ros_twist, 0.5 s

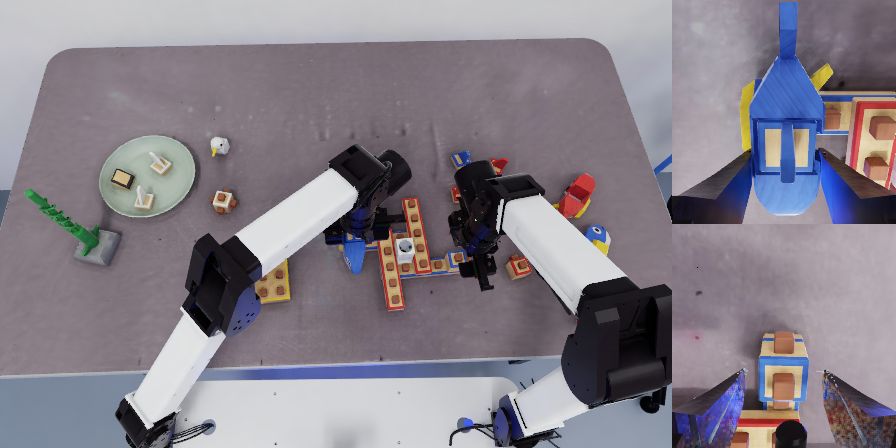R 294 -238 60, 0 0 -100, -99 -11 0, 47. L 325 -38 63, 0 0 -100, 10 -99 0, 40. Camera 2 5 866, 41 -1 -91, 0 -100 1

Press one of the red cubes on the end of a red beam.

right_twist: {linear: {x: 0.006, y: -0.216, z: 0.029}, angular: {x: 0.42, y: 0.07, z: 0.27}}
right_gripper: {position: 0.067}
left_twist: {linear: {x: 0.000, y: 0.001, z: 0.000}, angular: {x: 0.00, y: 0.00, z: 0.00}}
left_gripper: {position: 0.000}
